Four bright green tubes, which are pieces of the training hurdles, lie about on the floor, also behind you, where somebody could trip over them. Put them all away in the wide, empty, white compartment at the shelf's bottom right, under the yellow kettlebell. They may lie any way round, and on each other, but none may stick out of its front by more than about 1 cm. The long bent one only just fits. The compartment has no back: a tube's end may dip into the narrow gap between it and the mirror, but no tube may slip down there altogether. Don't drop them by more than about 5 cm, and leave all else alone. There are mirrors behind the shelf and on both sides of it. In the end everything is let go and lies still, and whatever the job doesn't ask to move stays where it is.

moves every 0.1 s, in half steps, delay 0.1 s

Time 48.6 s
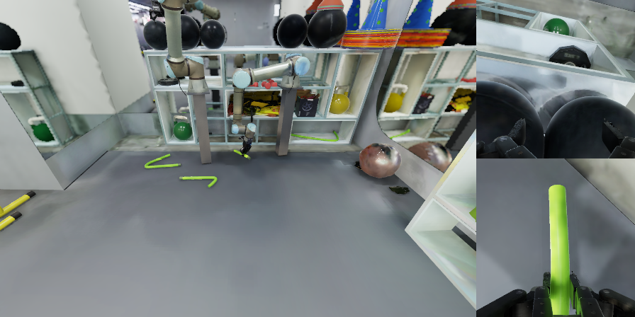C533 R515734627483597517569500572023 L355483708491587548401499483087

R594498408497482486490
R621498398497478482490
R647494395497476478490
R669490403502474474490
R690486414506472472490
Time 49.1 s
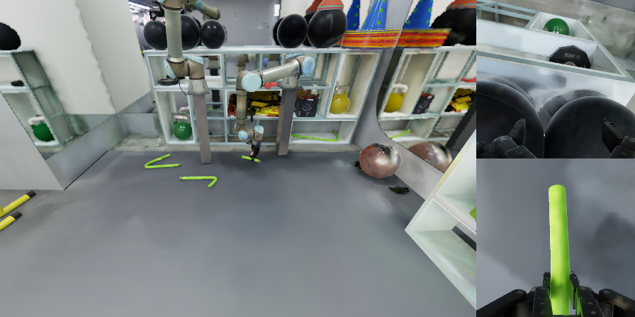C533 R539733605493599513557493582023 L355483708491587548401499483087

R705482433510470473490
R715478454512470473490
R722470480516470475490
R720466506522470475490
R712460534525468480490
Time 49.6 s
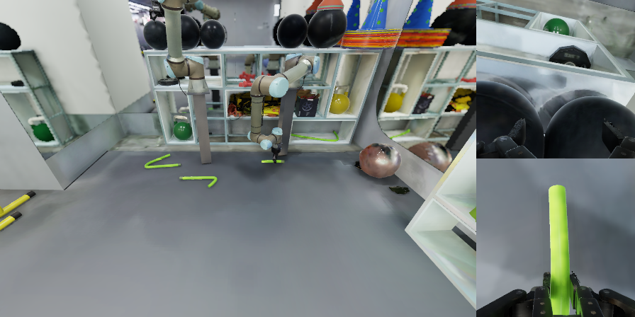C533 R586728593510597522533476591023 L355483708491587548401499483087

R699458557527468482490
R681454578529468488490
R660452593531470490490
R638452601530472496490
R615452606528474498490
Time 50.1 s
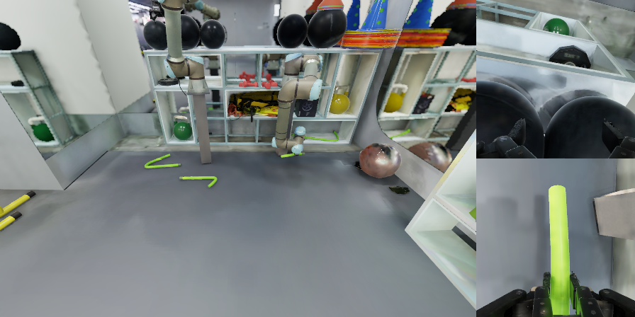C533 R628717607512588546506453588023 L355483708491587548401499483087

R593456604528476502490
R574458599526478504490
R556464588522480505490
R539470575516484505490
R526478558512488505490
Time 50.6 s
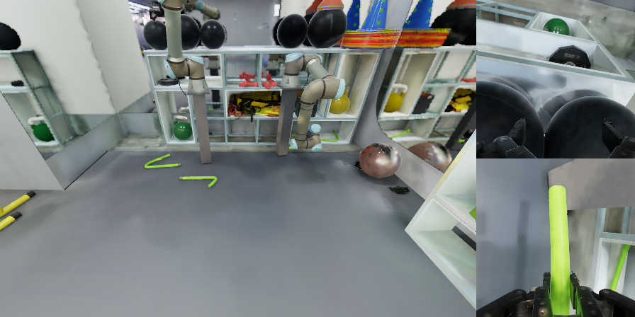C533 R647708628501578563492437578023 L355483708491587548401499483087

R514486537508494503490
R507494518
R501498508
R500500506
R500500506
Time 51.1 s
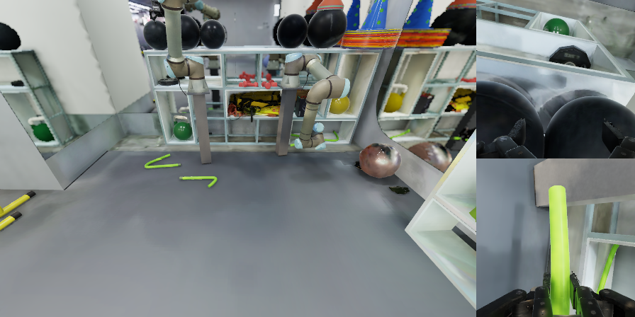C533 R649705634498575566490434575023 L355483708491587548401499483087

R500500506
R500500504
hold
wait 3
R508504507
R533516522502502500490
